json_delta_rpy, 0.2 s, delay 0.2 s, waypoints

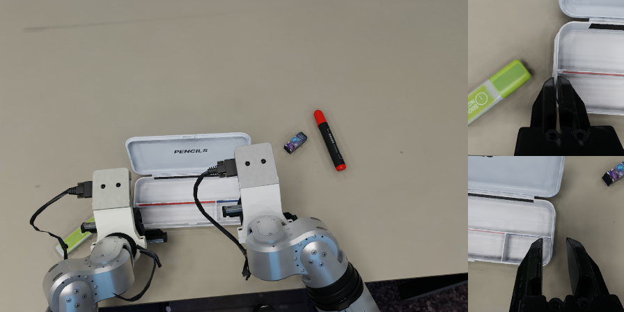R 307 -59 68, 68 8 -73, 12 -99 0, 22. L 306 138 23, 68 5 -73, 7 -100 0, 3. Camera 89 -20 665, 44 -2 -90, -4 -100 0

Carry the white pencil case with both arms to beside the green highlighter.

{"right": {"position": {"x": 0.3, "y": -1.1, "z": -0.2}, "rotation": {"roll": 0.2, "pitch": 0.0, "yaw": 0.4}, "grip": 0.25}, "left": {"position": {"x": 0.1, "y": -1.0, "z": 0.3}, "rotation": {"roll": -0.3, "pitch": -0.2, "yaw": 0.1}, "grip": 0.00}}
